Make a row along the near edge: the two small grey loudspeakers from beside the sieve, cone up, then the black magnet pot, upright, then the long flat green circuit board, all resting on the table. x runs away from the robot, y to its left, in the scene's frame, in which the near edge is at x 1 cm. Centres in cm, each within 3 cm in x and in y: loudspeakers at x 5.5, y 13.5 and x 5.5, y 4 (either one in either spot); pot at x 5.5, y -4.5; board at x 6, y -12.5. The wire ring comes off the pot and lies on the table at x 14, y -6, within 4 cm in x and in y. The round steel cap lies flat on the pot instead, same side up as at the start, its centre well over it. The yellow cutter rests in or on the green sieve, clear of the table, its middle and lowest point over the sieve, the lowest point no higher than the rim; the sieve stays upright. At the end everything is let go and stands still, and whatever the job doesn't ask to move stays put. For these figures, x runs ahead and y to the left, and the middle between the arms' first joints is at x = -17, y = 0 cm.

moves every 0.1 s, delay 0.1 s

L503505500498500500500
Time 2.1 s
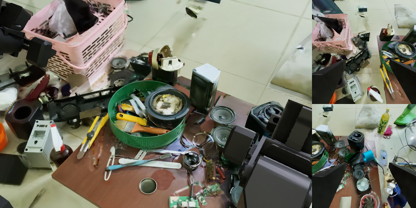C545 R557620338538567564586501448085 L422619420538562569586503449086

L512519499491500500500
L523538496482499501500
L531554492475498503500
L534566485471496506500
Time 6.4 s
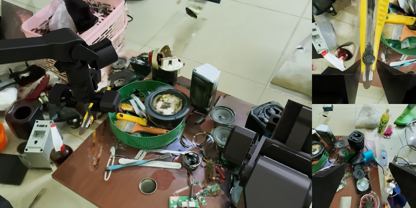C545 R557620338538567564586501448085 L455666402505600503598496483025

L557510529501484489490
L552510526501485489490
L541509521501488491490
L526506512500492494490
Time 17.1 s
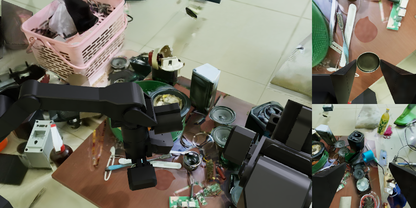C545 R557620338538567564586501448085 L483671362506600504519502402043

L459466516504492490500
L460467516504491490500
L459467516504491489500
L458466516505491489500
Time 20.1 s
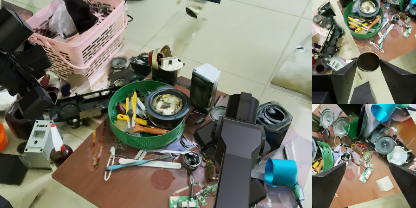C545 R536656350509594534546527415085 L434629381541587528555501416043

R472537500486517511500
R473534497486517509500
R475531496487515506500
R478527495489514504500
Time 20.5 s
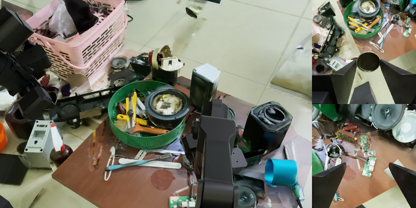C545 R525671349502599515522514403085 L434629381541587528555501416043

R482523495490512503500
R486518495492510502500
R489513496494507501500
R493507498497504500500
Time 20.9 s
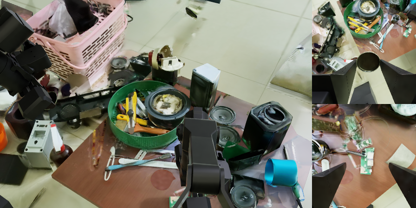C545 R518680347500600502506502400085 L434629381541587528555501416043

R498503499
hold
hold
hold
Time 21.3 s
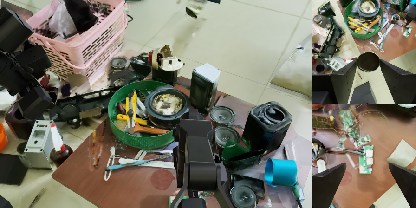C545 R517681347500600500504500400085 L434629381541587528555501416043

hold
R499501500500500500460
R497503501499500500460
R497504502500500500473
R497504501500500501494
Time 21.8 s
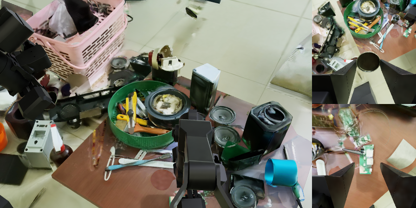C545 R516682347500600499504499400033 L434629381541587528555501416043

R497503500500500501511
R497503501
R497503501
R499503500
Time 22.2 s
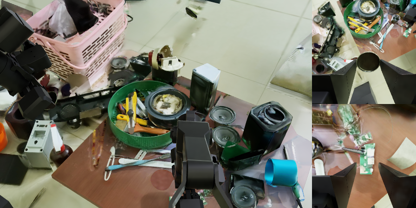C545 R515683347499600499504500400043 L434629381541587528555501416043

R499504500
R500505500
R500505500
R500504500
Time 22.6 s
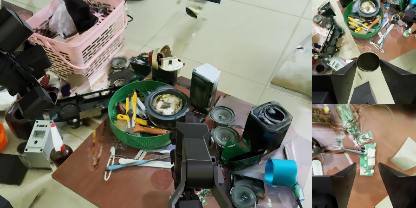C545 R515685347499600499504500400043 L434629381541587528555501416043

R499504500
R500504500
R500505500
R499505500
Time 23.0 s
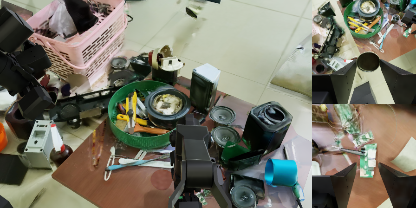C545 R515686347499600499504499400043 L434629381541587528555501416043

R500504500
R500504500
R500504500
R500504500
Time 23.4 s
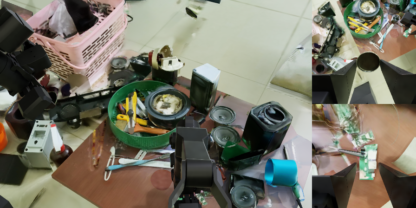C545 R515688347499600499504500400043 L434629381541587528555501416043

R500500500
R500500500
R500500500
R500499499
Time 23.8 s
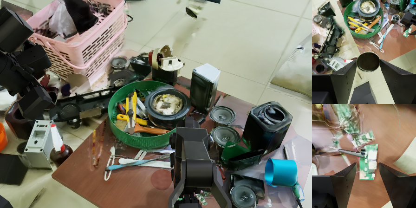C545 R515688347499600500504500400043 L434629381541587528555501416043

R500498499
hold
R499498500
R499498501
R499498501501499500478
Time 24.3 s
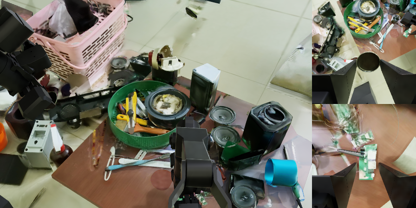C545 R515688347499600499504499400043 L434629381541587528555501416043

R500498501501499500478
R500499500500500500488
R500499500500500500495
R500499501500500500495
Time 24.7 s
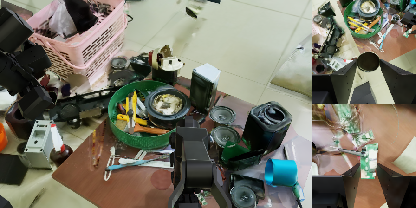C545 R515687347499600500504500400027 L434629381541587528555501416043

R500500500500500500495
R500478500500500500505
R500457499
R500465500
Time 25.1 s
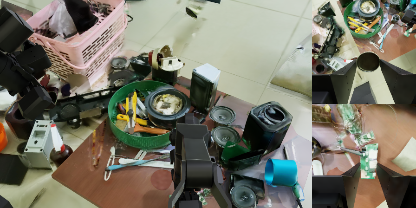C545 R515679347499600500504500400027 L434629381541587528555501416043

R500488500
hold
hold
hold
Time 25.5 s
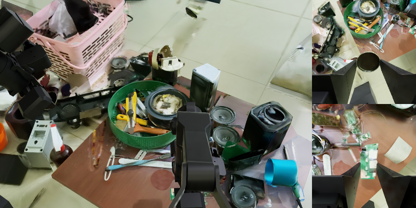C545 R515676347499600500505500400027 L434629381541587528555501416043

hold
R499501499500498500500
R495502497500492500500
R490504493500484500500
R486506489500475500500
R484507486500470500500
